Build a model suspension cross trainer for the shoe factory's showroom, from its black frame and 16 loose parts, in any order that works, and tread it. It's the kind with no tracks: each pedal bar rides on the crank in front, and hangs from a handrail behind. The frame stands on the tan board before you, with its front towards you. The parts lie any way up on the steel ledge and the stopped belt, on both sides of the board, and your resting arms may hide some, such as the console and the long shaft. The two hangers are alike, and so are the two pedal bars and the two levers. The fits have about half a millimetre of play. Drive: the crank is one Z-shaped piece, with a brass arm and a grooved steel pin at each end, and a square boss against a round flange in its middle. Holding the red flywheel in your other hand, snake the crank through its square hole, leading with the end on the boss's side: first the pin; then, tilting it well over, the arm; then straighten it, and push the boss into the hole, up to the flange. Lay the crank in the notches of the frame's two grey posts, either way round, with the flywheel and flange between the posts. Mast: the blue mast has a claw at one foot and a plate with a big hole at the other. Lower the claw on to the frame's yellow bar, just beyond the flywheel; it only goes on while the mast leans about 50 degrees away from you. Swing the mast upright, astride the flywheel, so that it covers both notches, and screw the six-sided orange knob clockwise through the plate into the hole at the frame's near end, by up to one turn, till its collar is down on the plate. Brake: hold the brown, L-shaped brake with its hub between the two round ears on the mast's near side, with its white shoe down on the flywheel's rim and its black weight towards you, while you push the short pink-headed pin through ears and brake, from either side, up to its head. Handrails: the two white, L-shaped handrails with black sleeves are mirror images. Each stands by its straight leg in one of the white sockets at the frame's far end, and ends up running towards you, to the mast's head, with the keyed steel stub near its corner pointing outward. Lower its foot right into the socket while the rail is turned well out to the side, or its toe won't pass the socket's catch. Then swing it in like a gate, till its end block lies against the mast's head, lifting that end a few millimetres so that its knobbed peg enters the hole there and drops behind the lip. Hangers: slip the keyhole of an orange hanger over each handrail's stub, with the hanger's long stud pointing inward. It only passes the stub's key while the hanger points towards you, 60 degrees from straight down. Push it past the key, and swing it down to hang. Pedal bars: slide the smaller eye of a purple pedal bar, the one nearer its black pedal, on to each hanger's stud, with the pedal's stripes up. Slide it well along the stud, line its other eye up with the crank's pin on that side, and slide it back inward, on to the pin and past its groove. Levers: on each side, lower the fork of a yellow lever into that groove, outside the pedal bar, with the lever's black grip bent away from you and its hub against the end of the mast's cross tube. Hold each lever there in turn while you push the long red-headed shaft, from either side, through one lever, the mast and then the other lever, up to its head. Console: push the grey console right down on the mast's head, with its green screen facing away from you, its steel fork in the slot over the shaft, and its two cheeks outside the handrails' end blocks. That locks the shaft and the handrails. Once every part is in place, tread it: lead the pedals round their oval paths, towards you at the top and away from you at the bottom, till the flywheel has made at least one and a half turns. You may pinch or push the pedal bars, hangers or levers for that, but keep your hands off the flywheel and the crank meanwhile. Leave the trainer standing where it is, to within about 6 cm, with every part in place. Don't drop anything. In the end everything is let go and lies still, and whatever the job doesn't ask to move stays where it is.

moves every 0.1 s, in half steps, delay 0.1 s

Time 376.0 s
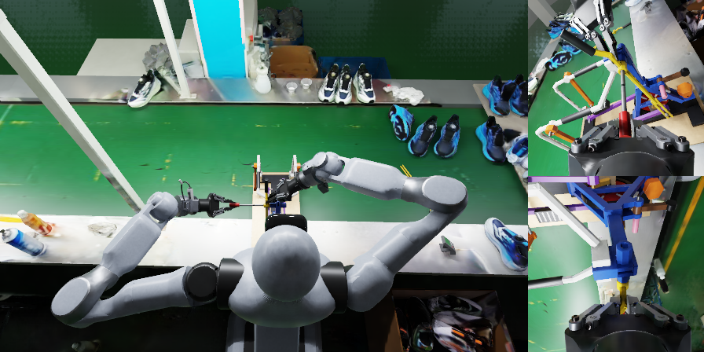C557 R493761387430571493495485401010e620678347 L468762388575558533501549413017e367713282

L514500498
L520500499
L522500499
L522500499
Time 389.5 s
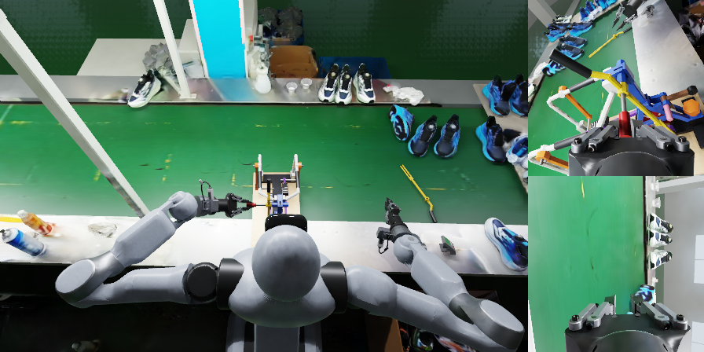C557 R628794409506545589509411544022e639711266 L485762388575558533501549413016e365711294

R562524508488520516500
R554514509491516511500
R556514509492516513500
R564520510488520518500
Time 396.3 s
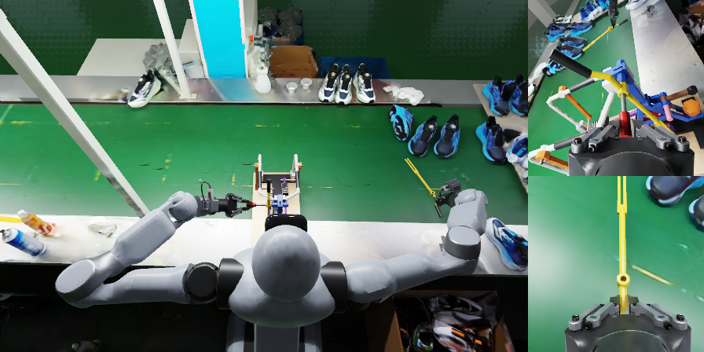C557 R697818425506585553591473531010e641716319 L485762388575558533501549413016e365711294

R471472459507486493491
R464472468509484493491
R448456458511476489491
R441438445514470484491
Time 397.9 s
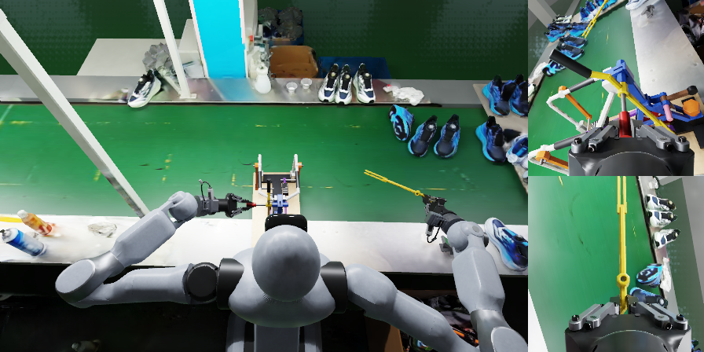C557 R651766399501558582524421556010e631703250 L485762388575558533501549413016e365711294

R408446491512476480491e476470469
R424462491508480483491
R431468493506482485491
R455476498505488491491
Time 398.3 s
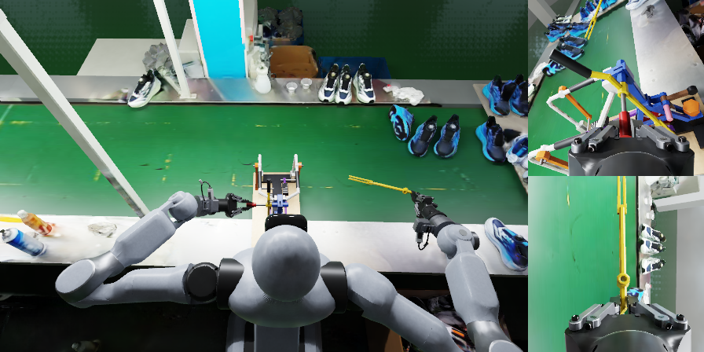C557 R635756397495552585503415552010e626700243 L485762388575558533501549413016e365711294

R453478496505488491491
R440474491506484487491
R426468491508480487491e482482482
R451478496507488493491e489484491
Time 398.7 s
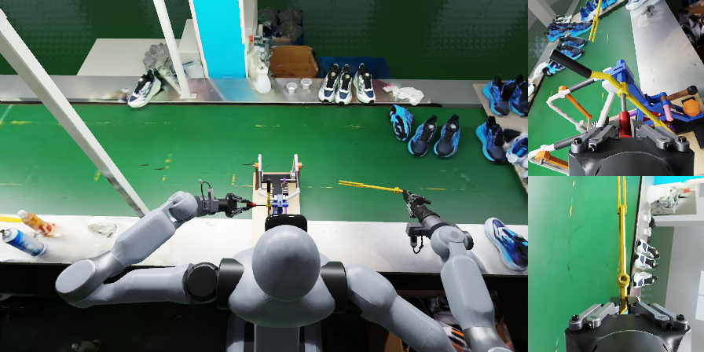C557 R624751395491550586491413549010e623699240 L485762388575558533501549413016e365711294

R453486494505488491491
R440482489504484487491
R426476489506480487491
R453482494505488491491
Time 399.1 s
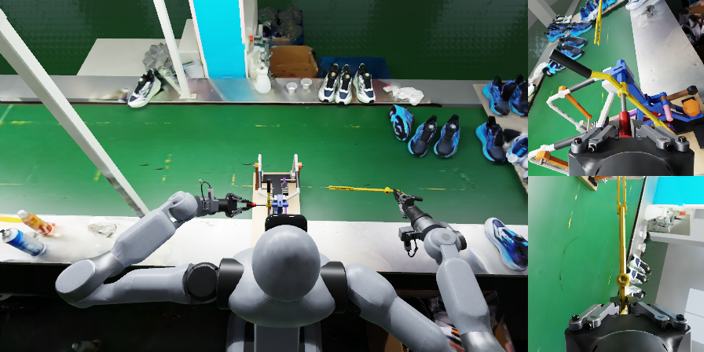C557 R615749394486548587481413545010e621697238 L485762388575558533501549413016e365711294

R453484492505488491491e489488491
R440480489508482485491e486486488
R432484486506480485491
R434482486508478483491
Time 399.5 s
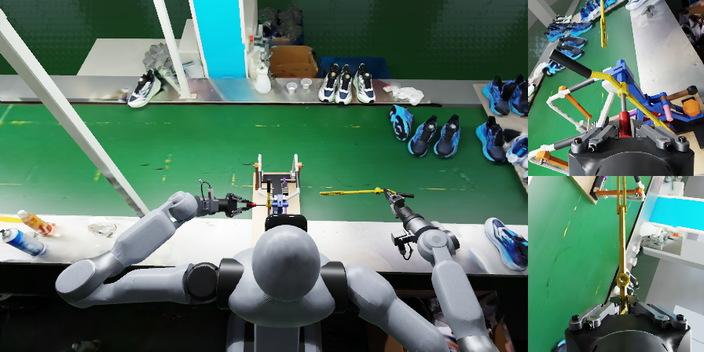C557 R603745392480545587466414537010e618695235 L485762388575558533501549413016e365711294

R432476485511476476491
R450472488513476474491
R467472492515478474491
R473476495515478474491e493500495
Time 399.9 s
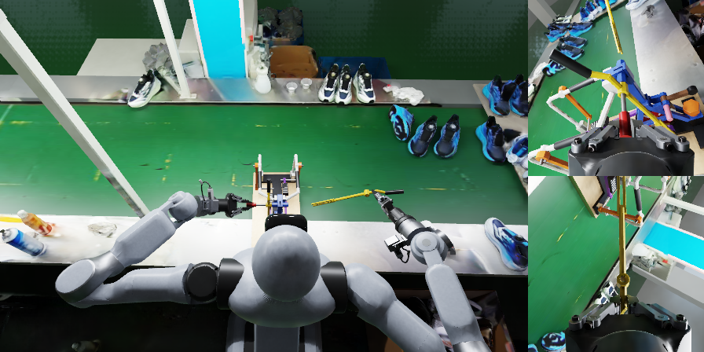C557 R592741389473543586446419524010e616696233 L485762388575558533501549413016e365711294

R463484495513474476491e500498500
R455494494511472478491
R447496493512470482491
R438500492512468486491
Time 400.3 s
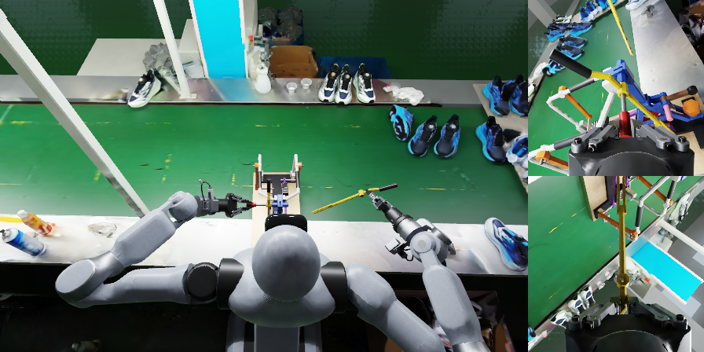C557 R584738387464540584429429504010e616697233 L485762388575558533501549413016e365711294

R435504494510468487491
R431504493513468488491e526494527
R428502491515468492491e526492529
R457506493506482497491
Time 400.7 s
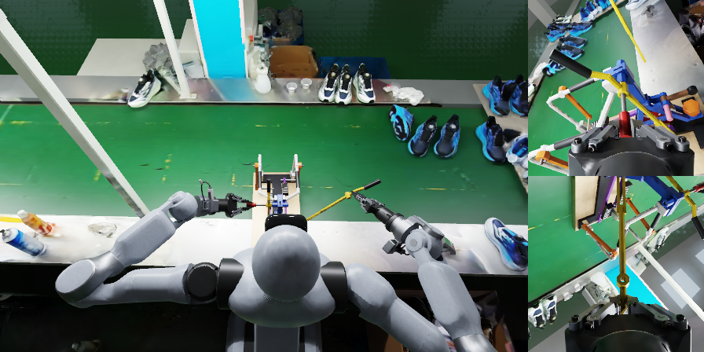C557 R571738386449537578424438479010e621698237 L485762388575558533501549413016e365711294

R455500494508480497491
R438498492515472492491
R437492494521472489491
R443486495523474489491
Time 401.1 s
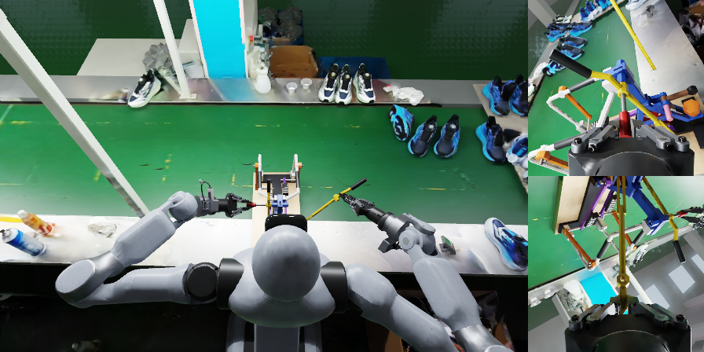C557 R561739385439534572426443464010e625699242 L485762388575558533501549413016e365711294

R445484495523474487491e525500537
R447486497522474483491e525498539
R453490498520474481491
R456490502518474480491
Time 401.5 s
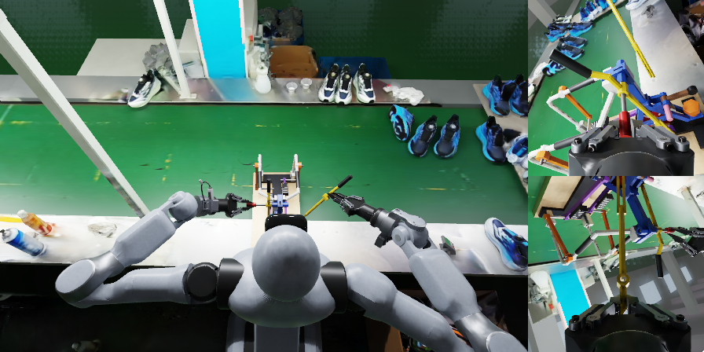C557 R549736384429530563430462439010e631700250 L485762388575558533501549413016e365711294

R458494503518474480491
R456496502518472482491
R455500498514470484491
R453500494512468484491
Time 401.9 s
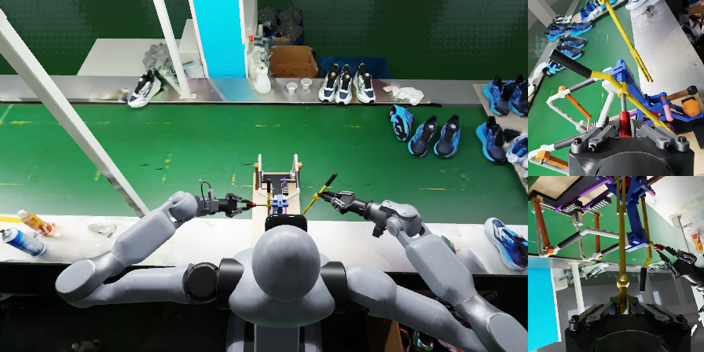C557 R540736384422534552440480423010e637703262 L485762388575558533501549413016e365711294

R455500494512468484491
R457500491512468486491
R459500493513468488491
R463500495513468488491
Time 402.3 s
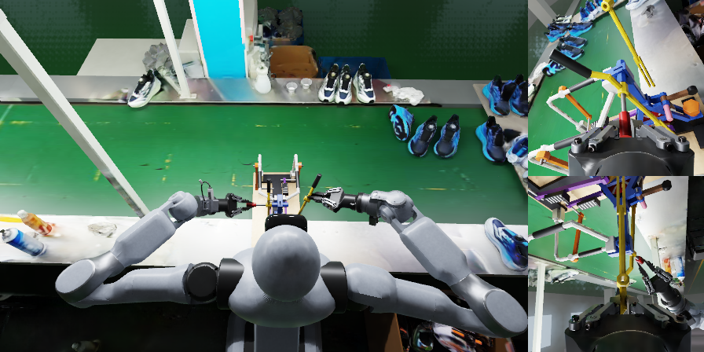C557 R530737382415540535459493409010e642707278 L485762388575558533501549413016e365711294

R470496500512468486491
R474494505515468488491
R481490512517470488491
R486490516517470488491
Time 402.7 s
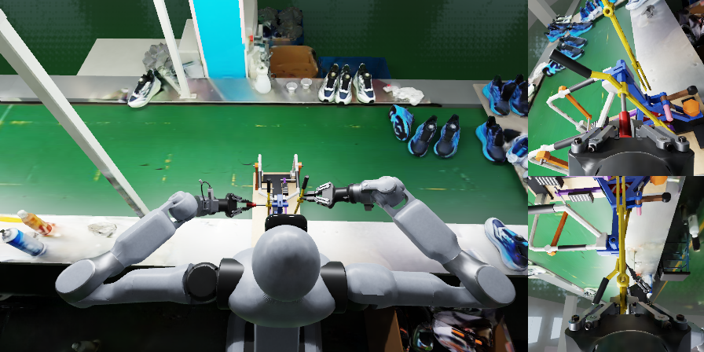C557 R523737381413546518482505402010e644711295 L485762388575558533501549413016e365711294

R486498516511482493491
R487510512506494497491
R489516505
R488516503500496500491e498516516
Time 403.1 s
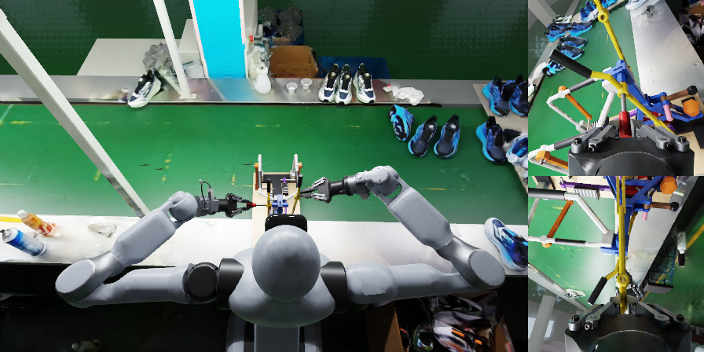C557 R520738384414549512494513401010e644713306 L485762388575558533501549413016e365711294

R490514501e498516516
R492510503
R493510505502498500491
R490510503
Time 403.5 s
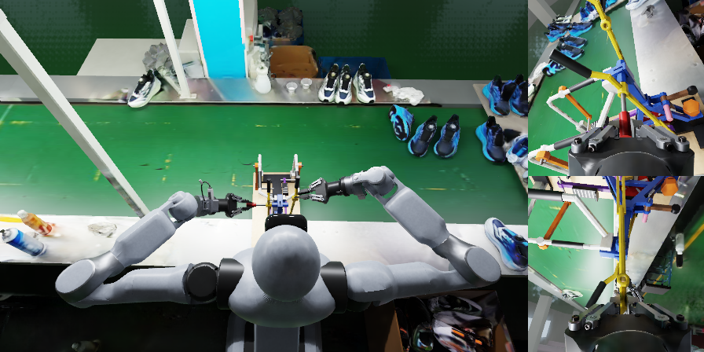C557 R518741384413549510496513401010e643715308 L485762388575558533501549413016e365711294

R494508503
R498504500
hold
hold
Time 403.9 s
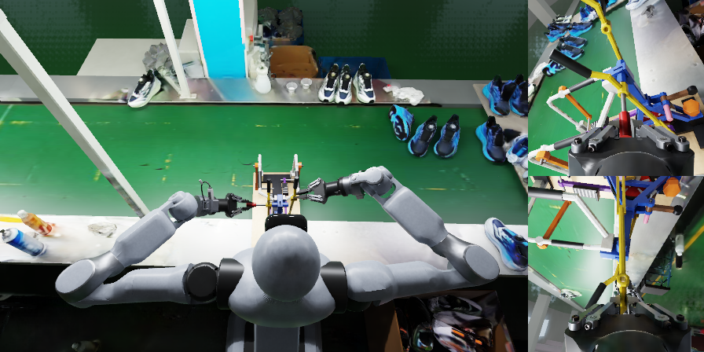C557 R518742384413549510496514401010e643716309 L485762388575558533501549413016e365711294

hold
R500504500
R500508500
R500510500
R500508500
R500508500
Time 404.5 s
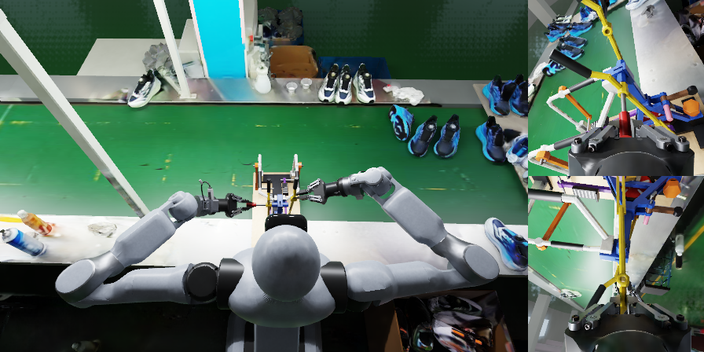C557 R517743384413549510497514401010e643716309 L485762388575558533501549413016e365711294

R500508500
R500508498
R500508500
R500510500
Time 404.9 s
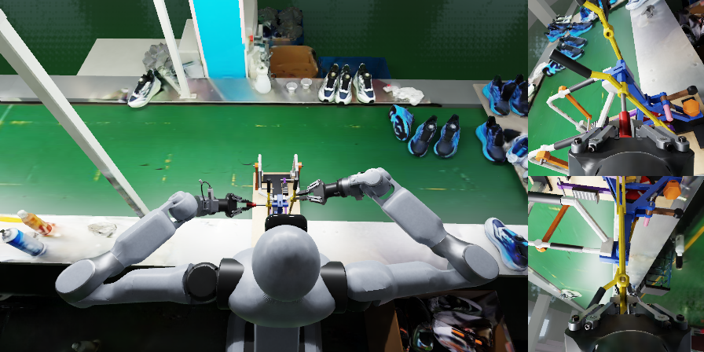C557 R517744384413549510496514401010e643716309 L485762388575558533501549413016e365711294

R500508500
R500506500
hold
hold
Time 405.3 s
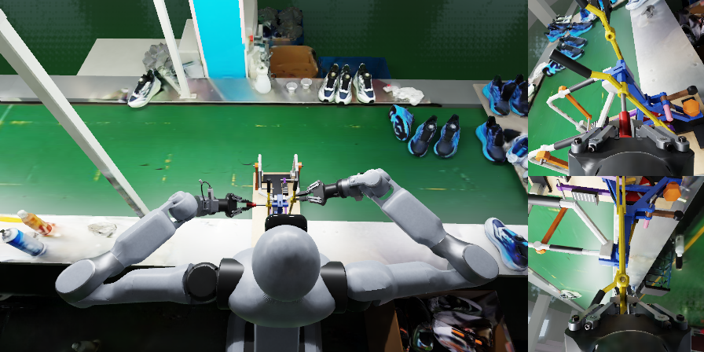C557 R517745384413549510497514401010e643716309 L485762388575558533501549413016e365711294

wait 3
R500504500
R500506500
R502506500
R500506500
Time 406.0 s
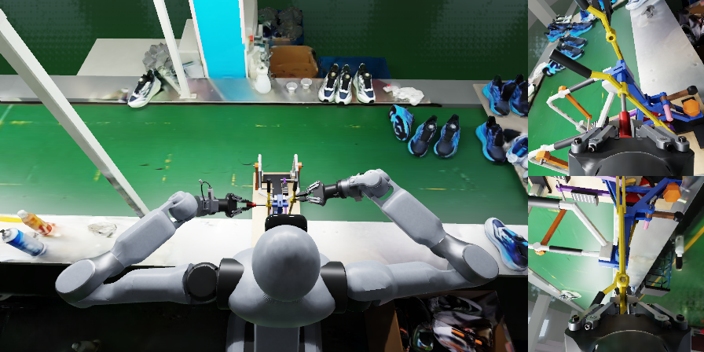C557 R517746384413549510497514401010e643716309 L485762388575558533501549413016e365711294

R500508502
R500508502
R500508502
R500508502
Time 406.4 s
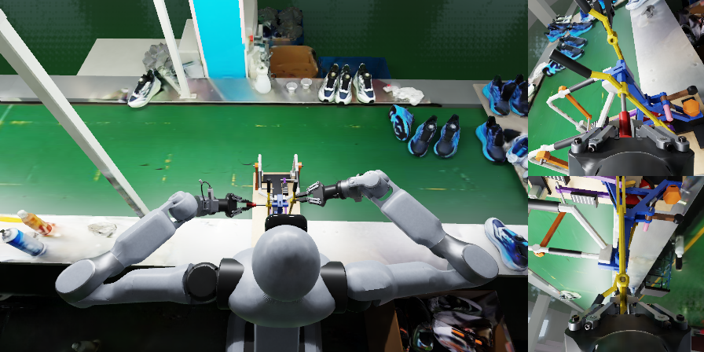C557 R517748384413549510497514401010e643716309 L485762388575558533501549413016e365711294

R500508502
R500508502
R500508502
R500508502
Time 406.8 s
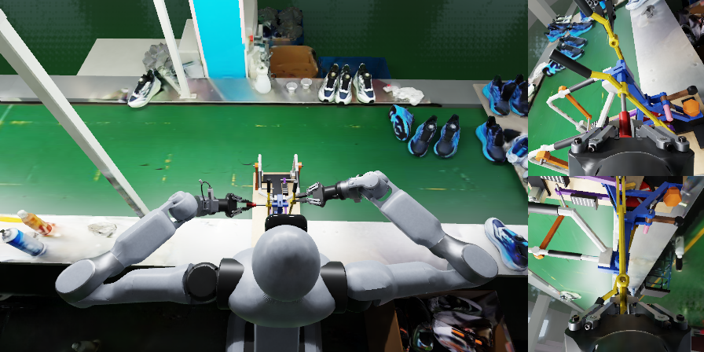C557 R517749385413549510497514401010e643716309 L485762388575558533501549413016e365711294

R500508502
R500506502
hold
hold
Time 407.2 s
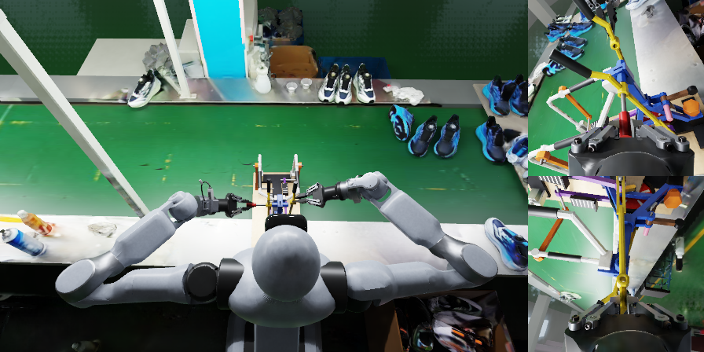C557 R517751385413549510497514401010e643717309 L485762388575558533501549413016e365711294

hold
R500506502
R498512502
R499514504
R501514504
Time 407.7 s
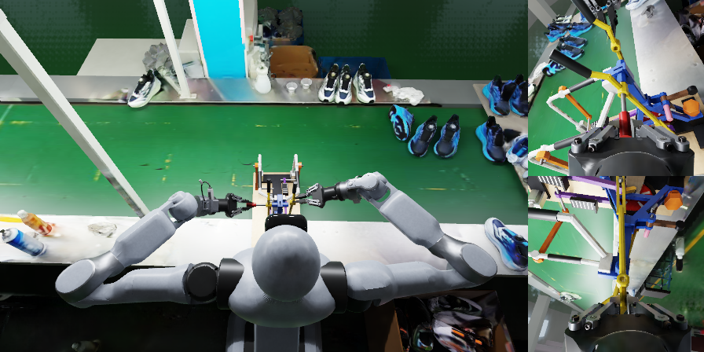C557 R517752385413549510497514401010e643717309 L485762388575558533501549413016e365711294

R501514504
R500514502
R498514502
R501514504
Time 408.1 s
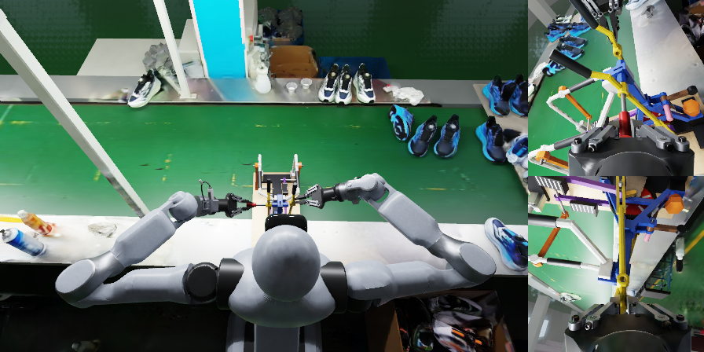C557 R517755386413549510497514401010e643718310 L485762388575558533501549413016e365711294

R501514504
R501514504
R499514504
R499514504
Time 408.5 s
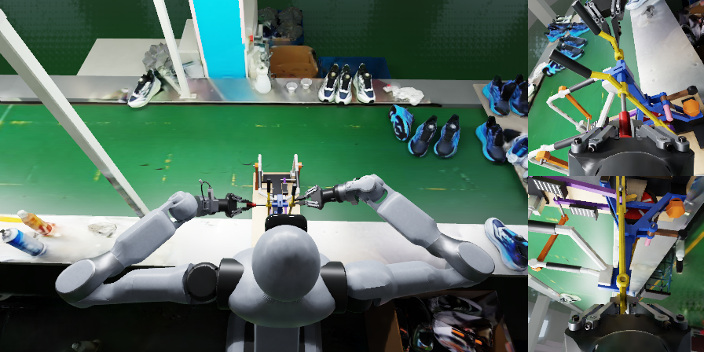C557 R517758387413549510497514401010e643718311 L485762388575558533501549413016e365711294

R498510502
R498504502500500498491
R498502502498500496491
R498502502
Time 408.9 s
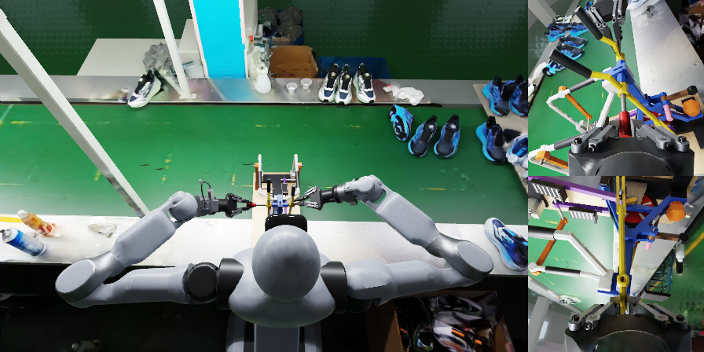C557 R517760387414550510497513401010e642719311 L485762388575558533501549413016e365711294

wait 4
R500498498
hold
L504500499
L506500499
L508500499
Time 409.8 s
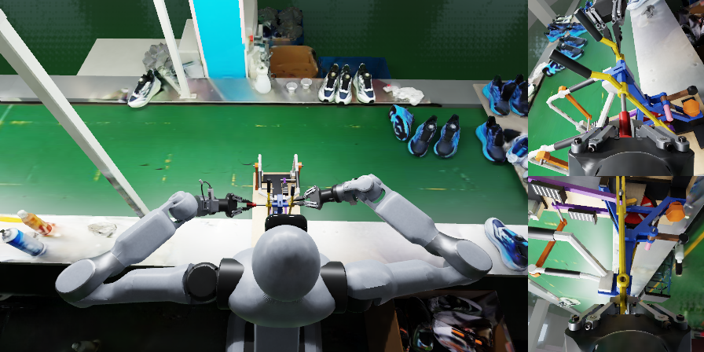C557 R517760387414551509497513401010e642719312 L485762388575558533501549413016e365711294

L510500499
L510500499
L510500499
L508500499
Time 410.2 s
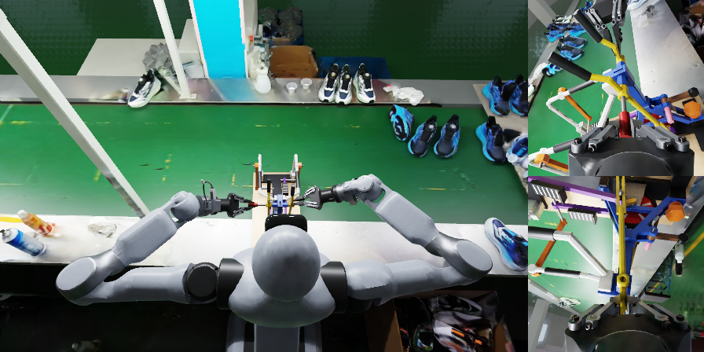C557 R517760387414551509497513401010e642719312 L487762388574558533501549413016e365711296

L508500499
L508500499
L508500499
L512500498
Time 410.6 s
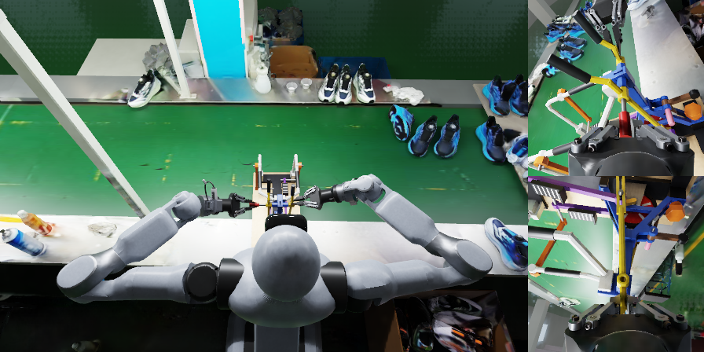C557 R517760387414551509497513401010e642719312 L488762388575558533501549413016e365711297

L516500498
L510500499
L504500499
hold
